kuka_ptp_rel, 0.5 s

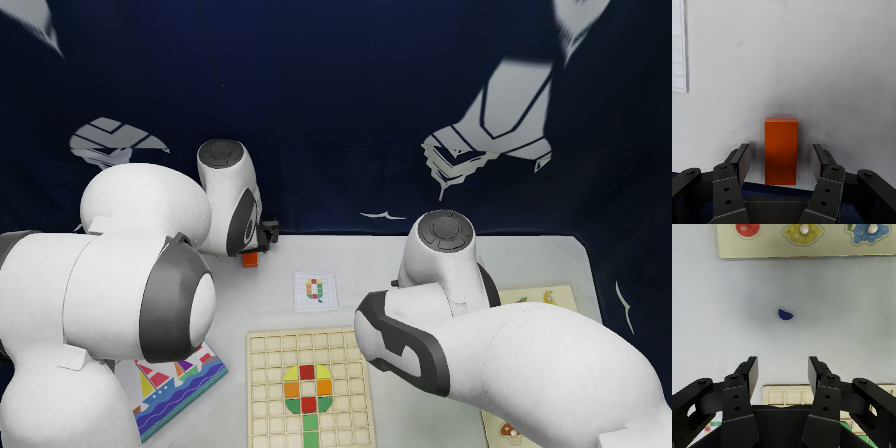R joints 6 -18 5 -168 3 150 52, 329 -173 121, 0 0 -100, -100 -2 0, 45. L joints -11 26 0 -128 0 154 119, 531 125 25, 0 0 -100, -8 100 0, 54. Camera -9 -18 1103, 48 -3 -88, -6 -100 0

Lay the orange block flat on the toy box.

R: GRIP(44.6)
L: PTP_REL {A1 0.02, A2 -0.22, A3 -0.05, A4 -0.19, A5 0.24, A6 0.20, A7 -0.54}
L: GRIP(12.2)
